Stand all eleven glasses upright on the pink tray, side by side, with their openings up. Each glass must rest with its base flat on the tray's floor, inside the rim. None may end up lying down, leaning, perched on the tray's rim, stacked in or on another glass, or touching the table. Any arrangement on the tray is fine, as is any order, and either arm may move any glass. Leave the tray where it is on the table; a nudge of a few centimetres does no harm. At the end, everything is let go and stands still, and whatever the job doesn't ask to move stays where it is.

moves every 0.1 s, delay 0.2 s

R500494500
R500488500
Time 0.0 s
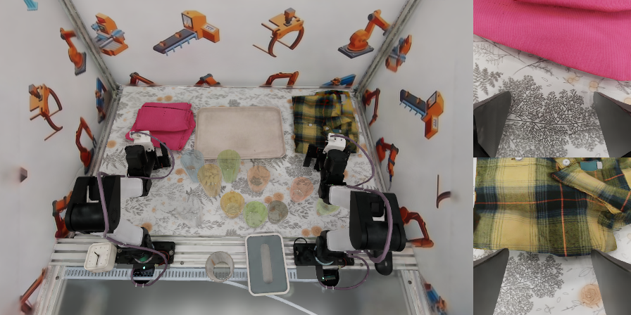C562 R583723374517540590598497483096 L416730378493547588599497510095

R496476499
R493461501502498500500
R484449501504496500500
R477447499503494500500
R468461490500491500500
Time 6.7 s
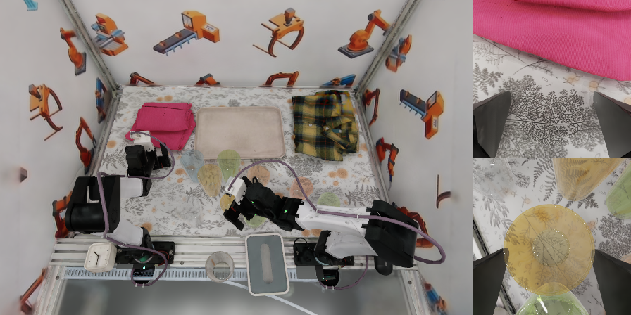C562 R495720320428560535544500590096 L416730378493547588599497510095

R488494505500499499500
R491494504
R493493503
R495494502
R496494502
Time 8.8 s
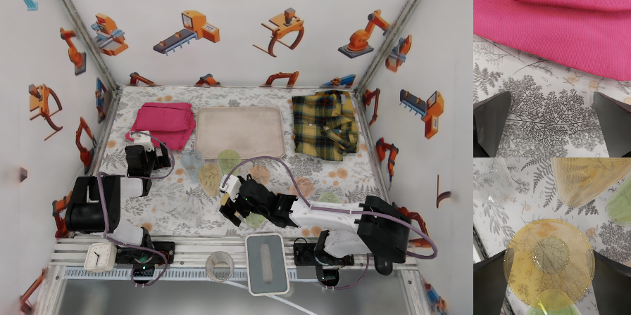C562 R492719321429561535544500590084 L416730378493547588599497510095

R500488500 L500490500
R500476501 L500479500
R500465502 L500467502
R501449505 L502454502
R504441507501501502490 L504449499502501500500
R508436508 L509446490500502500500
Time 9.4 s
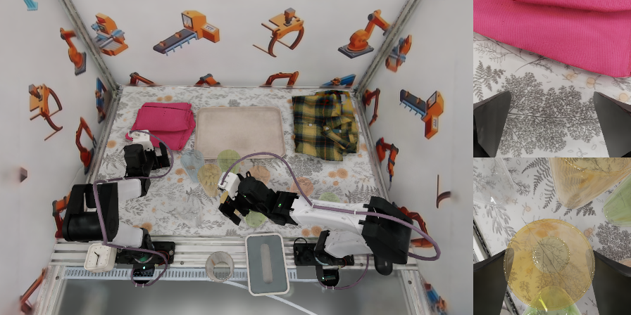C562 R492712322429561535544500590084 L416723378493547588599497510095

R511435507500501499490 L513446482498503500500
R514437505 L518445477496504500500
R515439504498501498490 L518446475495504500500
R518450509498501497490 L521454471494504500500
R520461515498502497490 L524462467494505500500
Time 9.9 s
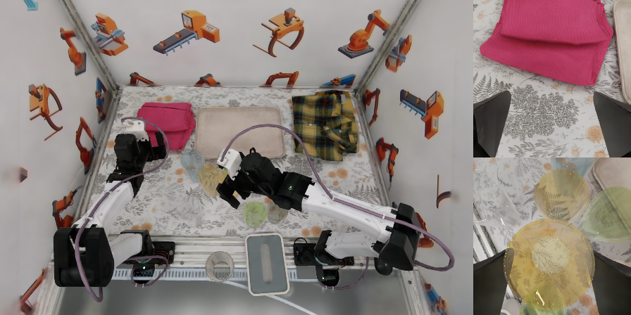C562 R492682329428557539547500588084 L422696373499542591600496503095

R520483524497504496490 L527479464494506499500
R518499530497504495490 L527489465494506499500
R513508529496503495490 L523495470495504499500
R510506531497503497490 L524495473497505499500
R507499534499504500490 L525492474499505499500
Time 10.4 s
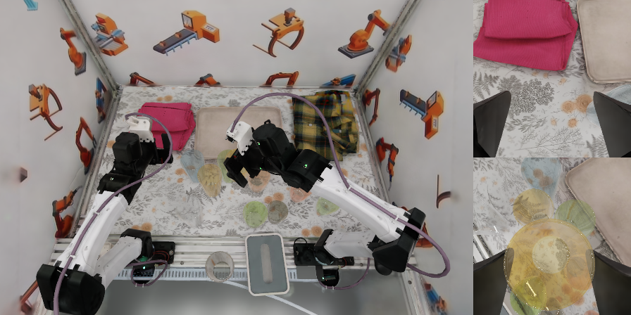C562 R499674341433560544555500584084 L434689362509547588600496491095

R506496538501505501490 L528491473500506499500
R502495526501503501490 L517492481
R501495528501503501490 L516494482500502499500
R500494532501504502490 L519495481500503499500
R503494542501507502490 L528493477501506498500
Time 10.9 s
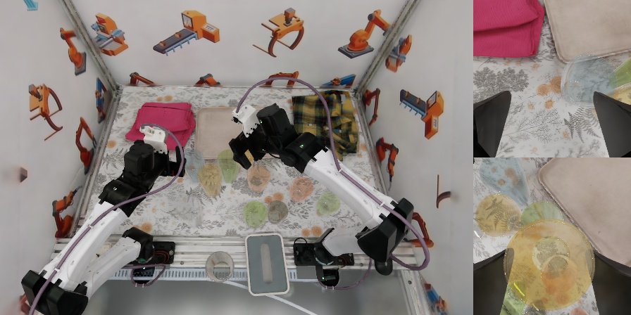C562 R503675355438562548562500579084 L446689352521548585598496479095

R502497531501505501490 L517493483501503498500
R500497531502505502490 L515493485501502498500
R499494534502506502490 L518494483500503498500
R501493545503509502490 L528493478500507498500
R500493535503507502490 L518492485501504498500
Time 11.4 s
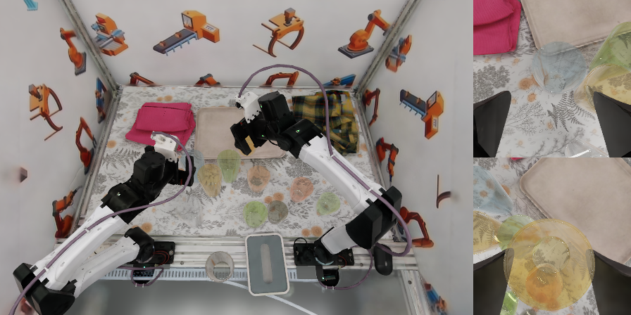C562 R505676367443563553568500573084 L456689345530549582595495468095

R501499533502508502490 L518490486501503498500
R501501536502508502490 L522489485501504498500
R501501543503510502490 L530489481501507498500
R503509547503512502490 L531487482501507497500
R502513545503512502490 L531489484501505497500
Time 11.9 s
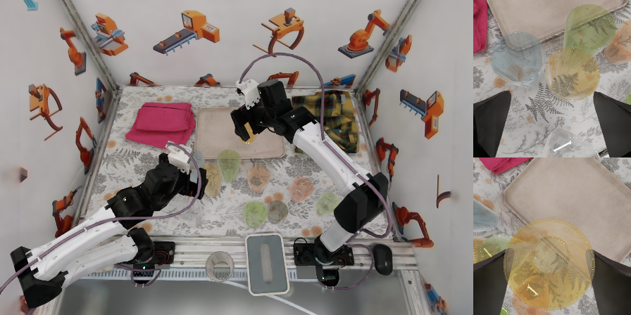C562 R506678382448563557574500567084 L470688335544549575588493453095

R501516546503512503490 L532488484501505497500
R500508535503510503490 L522487491502502496500
R500507536504510504490 L523484492502502494500
R500506539505510504490 L528483490502503494500
R500510546505511504490 L537481485502505493500
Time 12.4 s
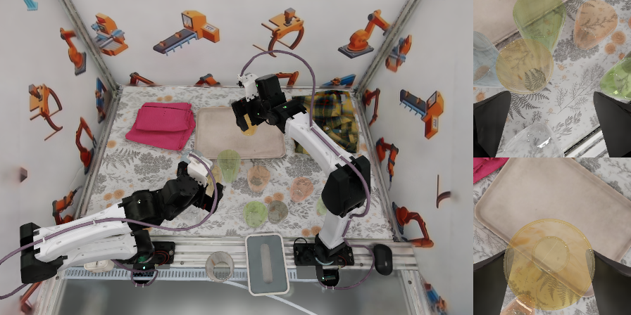C562 R507687393454565560580500560084 L479691328550552569583495444095

R501509537504509503490 L530480492502503493500
R502511536503509503490 L528484493502502492500
R501511538504510503490 L529486492502502492500
R500512546505511503490 L536487488502504492500
R501510536504509503490 L529486492502502492500
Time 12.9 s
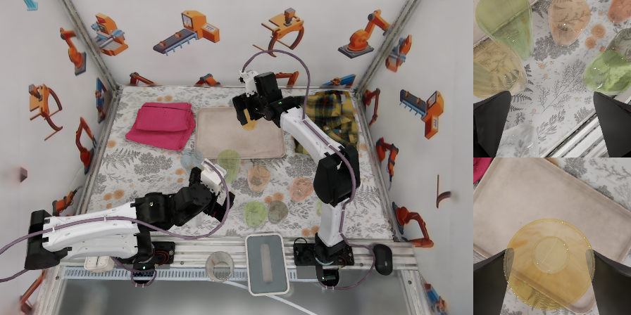C562 R508694407459564565585500553084 L491692320557553562576494435095

R503513536503509502490 L528491493502501492500
R503513538503509503490 L529496493502501491500
R502514545504510503490 L534505489502502492500
R503513534503509502490 L525504493501501493500
R504514530502508502490 L521507494501500494500
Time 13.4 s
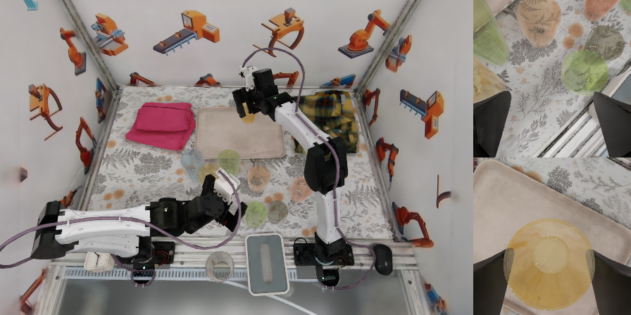C562 R509700419463563569588499548084 L500694315563552558571492430095

R503511528502507502490 L518508495501499495500
R502509529503507502490 L519511493501500496500
R504511526502507502490 L516512494501500497500
R504512520501506501490 L512508496501499496500
R503510517501506501490 L511504497501498496500
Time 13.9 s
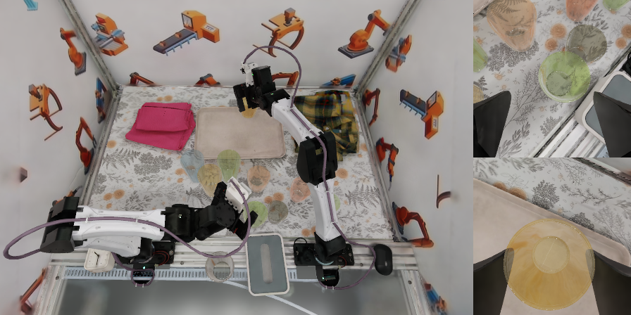C562 R510706429467562571590499543084 L507700311566551555568491427095

R503509514501505501490 L509504498501498496500
R503509513500505501490 L508504499501498497500
R503509513500505501490 L507505499501498497500
R504510512500505501490 L507506499501498497500
R505512510499505501490 L507506498501498497500
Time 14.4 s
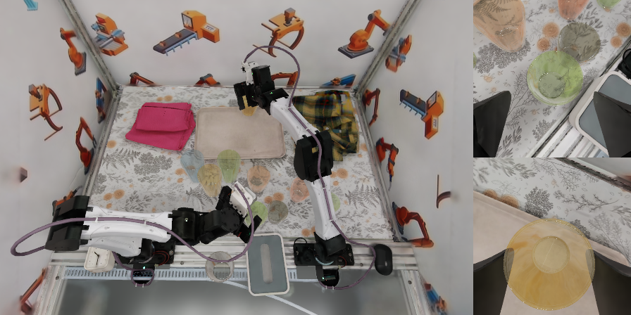C562 R510707433468561573591499542084 L510701309567550555567491426095

R504512508499505501490 L505505499
R503509507499504501490 L504502500500498498500
R503507505499504501490 L502501502500498498500
R502505504499504501490 L502501502
R502505503499504501490 L502501502
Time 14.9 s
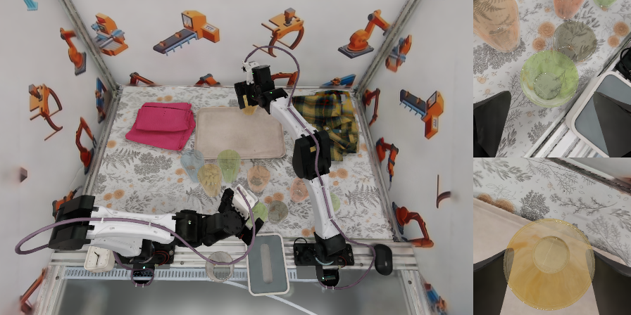C562 R510709435468561573591499541084 L511703308568549554566490426095

R503506503499504501490 L502501502
R503507502499503500490 L501501502
R502506502 L500501502
R501503502
hold
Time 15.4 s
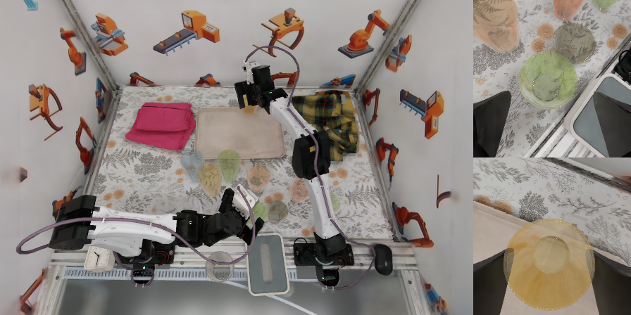C562 R511711435470561573592500538084 L512703309568548555567489427095

R500497501
R500497500
R500497500
hold
R500498500
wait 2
R500498500
hold
R500500498 L500507500500499503500
R500502497 L502513500500499505500
R501506495 L503521500500498507500
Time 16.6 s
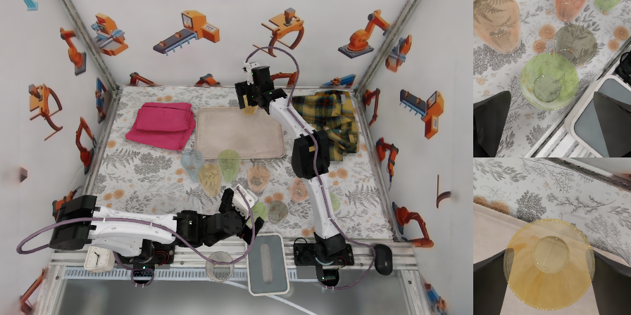C562 R511711435471561573593500537084 L512703309568548556568489427095

R501508494 L503523501500497508500
R501505495 L507520505499497508500
R500496498504500502490 L510514508499497506500
R499489500505500502490 L512505508500497503500
R500491498503500501490 L514497510500498501500
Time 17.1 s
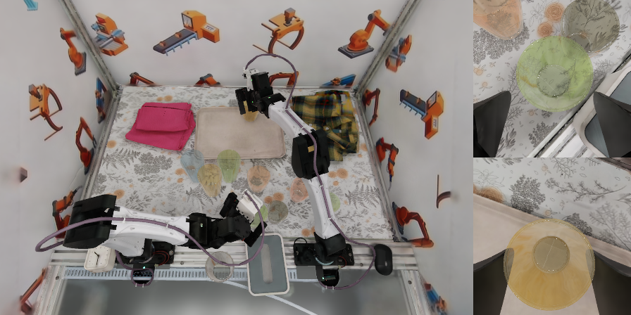C562 R512719434471563572593500538084 L512717309558558557570499429095

R500493497 L515494511
R500494496 L515493512500498499500
R501495496 L514493510
R501496495 L515492509500499499500
R501496494 L514490507
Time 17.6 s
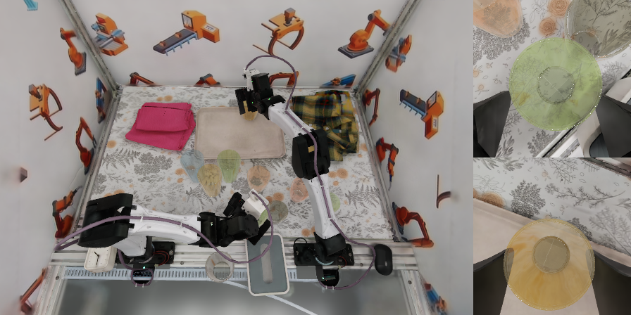C562 R511719435471562573593500538084 L514720312554560558572502431095

R501498494 L514491507
R501500494 L513492508
R502500493 L512492508500500499500
R502500493 L513490505
R502500493 L512488503
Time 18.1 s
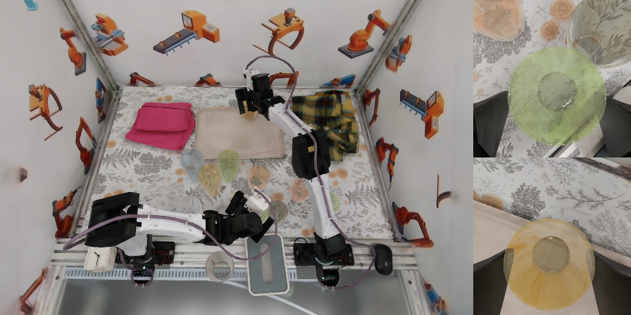C562 R511719435470561574593500537084 L516721314553561559573502432095

R502500493 L510489502
R502500493 L509490502
R502500493 L509491502
R502500493 L506493502
R501500494 L502498501
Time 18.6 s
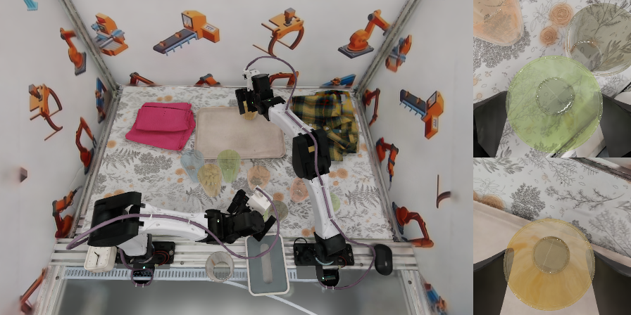C562 R511719435470560574593500537084 L518719315554559560574501432095

R501501495
R500500496 L499502498
R500500496 L499501498
R500500497 L499501499
R500500497
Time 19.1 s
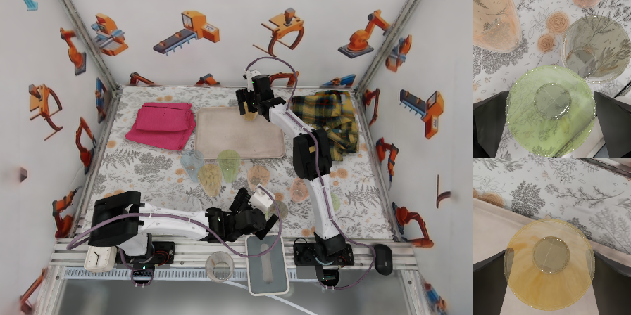C562 R512719434470561574593500537084 L519718315555559559573501432095

hold
hold
hold
hold
hold
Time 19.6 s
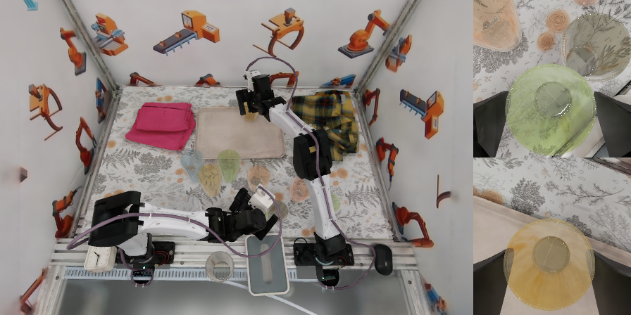C562 R512719433471561573593500537084 L518718315554560559573501431095

R500500501501500500514 L500500500500500500460
R500500501501500500512 L500500500500500500460
R500500501501500501511 L500500500500500499460
R499496503 L500500500500500499460
R498493505503500502500 L500500500500500500460
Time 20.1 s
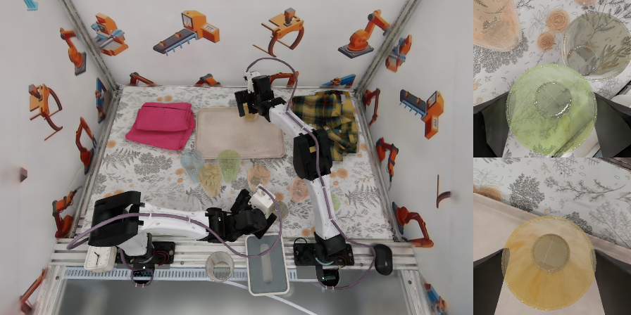C562 R513720432471563572593499537095 L518718315554560559573501431084

R497492505503500502500
R497489505503500502500 L500494500
R497485505503500502500 L500488500
R497479505503500502500 L499476501
R497472505503500501500 L499464502
R498463505503500501500 L494449508
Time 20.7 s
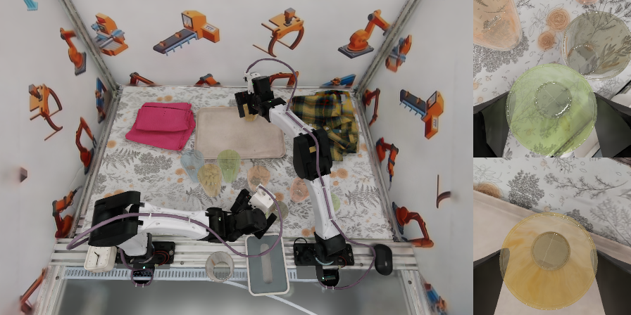C562 R512720432471563572593500537095 L518717315553562558572503431084

R499459503 L488437514501499496490
R501463499 L484436518501498496490
R503468495 L483441517
R504472492 L483449514
R503479494 L485465507
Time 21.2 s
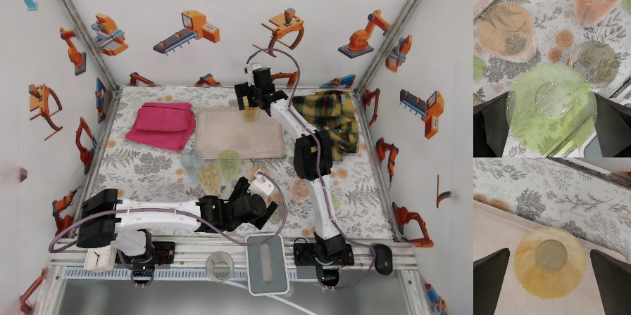C562 R512709434471561574593500537095 L517698320554559560574500433084

R505480491500499500500 L484465509500500501490
R506481489 L483461513
R507480485501498501500 L481453519500499499490
R505487488 L485459514501499497490
R506494483501497501500 L483461514
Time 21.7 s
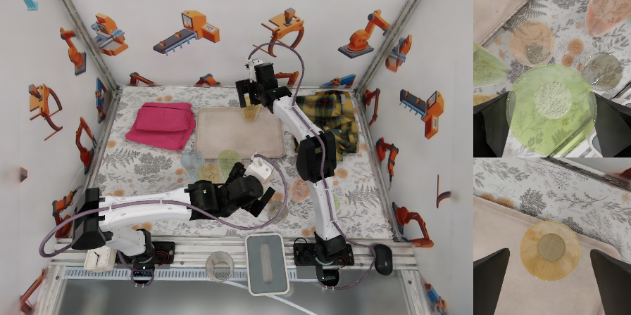C562 R514701429471561574593500537095 L512686328551562560576502435084

R508499479502497501500 L482463516501500498490
R507500479502496501500 L483464519
R505492481505496502500 L482469525501498497490
R503487481508495503500 L480480528501498498490
R504489478507494503500 L479486530
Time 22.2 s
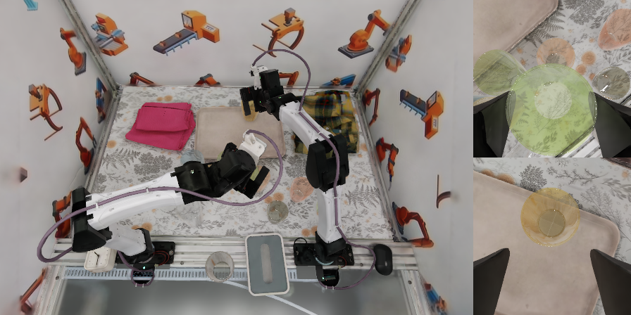C562 R518702418471563572593500538095 L506677337548562562578501438084

R502489478508493503500 L480487532501498498490
R499490480508493503500 L484486533502499497490
R499493478508493503500 L486486536502498496490
R497493486507494502500 L493488526502500496490
R496493485507493502500 L496489528502500496490
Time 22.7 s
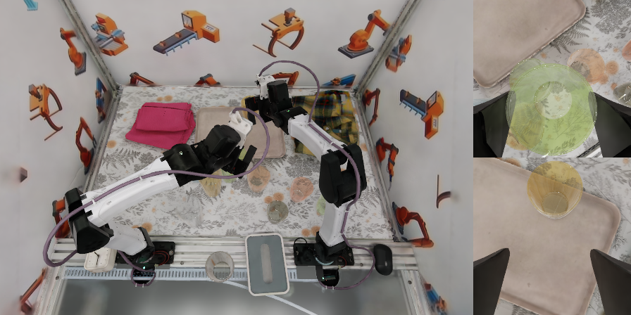C562 R522701406467559574591501540095 L496676352542563565583502444084

R495493483507493503500 L496489532503500496490
R497496476506492502500 L493488541503498496490
R495494483506493502500 L496487533504498496490
R492493483507492502500 L498486532505499495490
R491494480507492502500 L498485534505499495490
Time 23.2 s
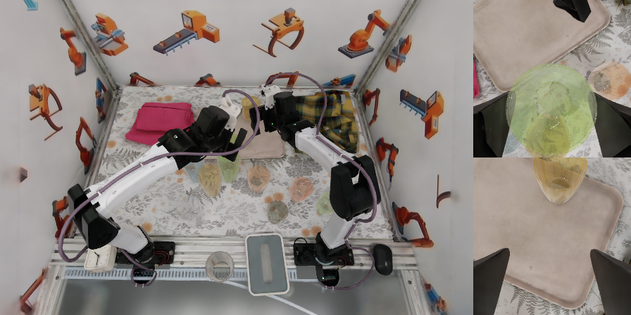C562 R524700397464556575590501543095 L491677364538565566586502449084

R491498473506491502500 L496484543505498495490
R490496481505492502500 L497484537505498495490
R491494481506492502500 L498486535505499495490
R491495478506492502500 L498487536505499495490
R492498471506491502500 L496486543506498495490
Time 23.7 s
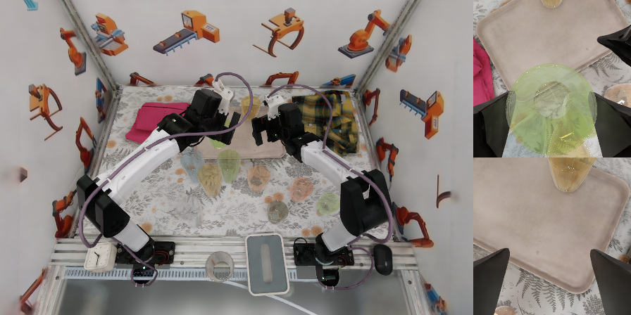C562 R524700387460552575588501547095 L486677377534565568588502453084

R491497470506491502500 L493495546506497496490
R491496470507491503500 L495503543506497496490
R491496471506491503500 L497507541506498496490
R491497471506491502500 L498508542506498495490
R491497472506492502500 L498508544507498495490
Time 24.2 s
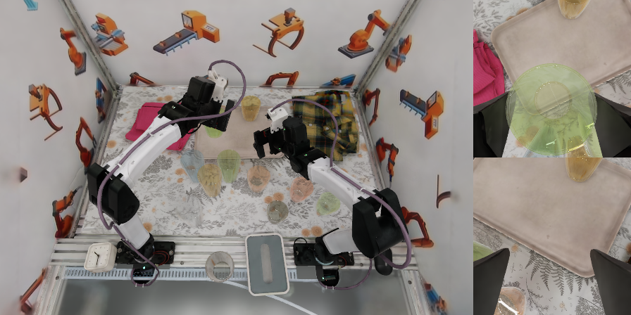C562 R525700373454548575586501552095 L481683392529566569591502459084

R491499471505492502500 L497506545508498495490
R492500480504493501500 L501498536508499495490
R493500481504494502500 L501498536509500495490
R494501478504494502500 L501498539509500495490
R494503471504493502500 L498503545509499495490
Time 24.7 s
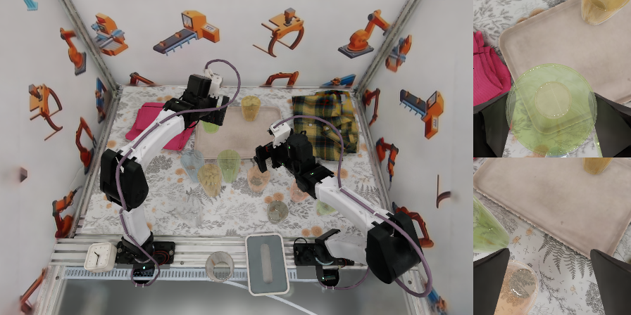C562 R524699364449543574583501556095 L477692402526567569593502463084

R493500479503495501500 L499501537508499495490
R494499481503496501500 L498504536507499496490
R496502480502496501500 L499503537508499496490
R499506474501497501500 L498504545508499496490
R499506481 L498502537508499496490
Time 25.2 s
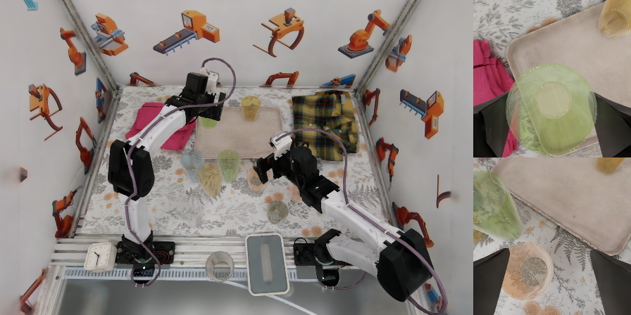C562 R523699353443539573579500561095 L474700414524566571594501466084

R499509484499498499500 L498502534507500496490
R501514486 L499500530507500496490
R501516485497499498500 L501497532508500496490
R501514486 L500498530508500497490
R500512490 L500497526507501497490
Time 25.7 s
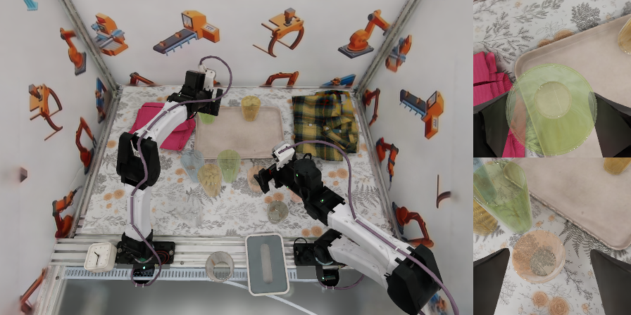C562 R523699346441535572577499564095 L470707424523566572595501469084

R501512492 L501495523507501497490
R500513492 L502493521507501497490
R501513493498500498500 L503492519507501497490
R500512493 L503493519507501497490
R500511494 L503494519507501497490
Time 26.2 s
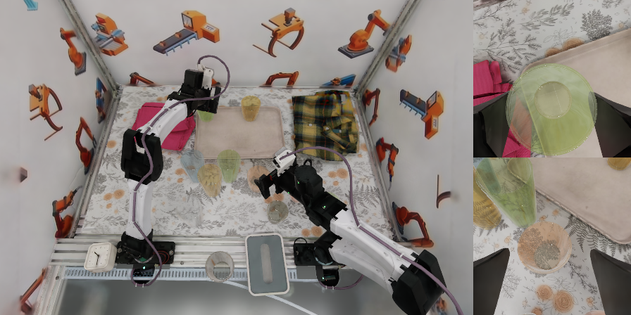C562 R523700343440535572577500564095 L468710429522565572595501470084

R500509494 L502494519506501497490
R500509495 L502493517506501497490
R500510496497500499500 L503491514506501497490
R500510498497500498500 L504490511506501498490
R500510498497499498500 L505490511506501498490
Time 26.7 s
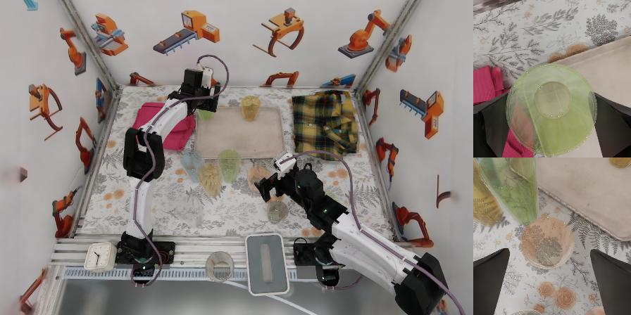C562 R523701341440534572577499564095 L467712431522565573596501471084

R499508498497499498500 L505490511506501498490
R499509498497499498500 L505490511506501497490
R499508498498499498500 L505491510505501498490
R499507499 L504493507504501498490
R499507499 L502496504
